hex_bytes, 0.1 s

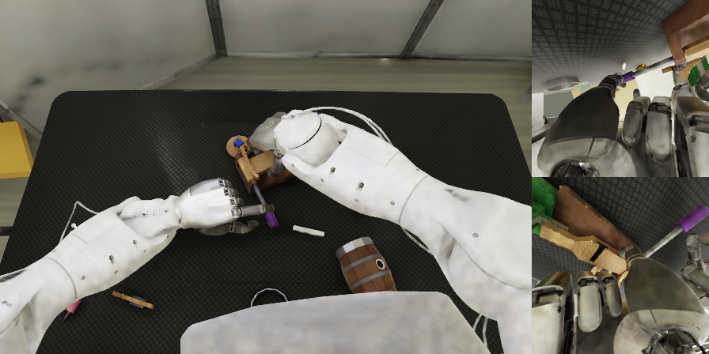R 2 735 381, 1 100 -1, 43 -2 -90, 39, tips -43 -74 200, -40 -119 200, -18 -77 99, 1 -78 93, 19 -85 82. L -13 716 248, 74 65 18, 56 -74 37, 35, tips -49 76 197, -47 119 198, -21 74 101, -1 77 95, 18 83 84. Camera 786, 0 91 42, 100 0 0

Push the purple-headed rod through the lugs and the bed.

800800800800800800FFF8008008008008008008008008008008008008008008007F27F581C80284A82F991800800800800800800800800800800800800800800800
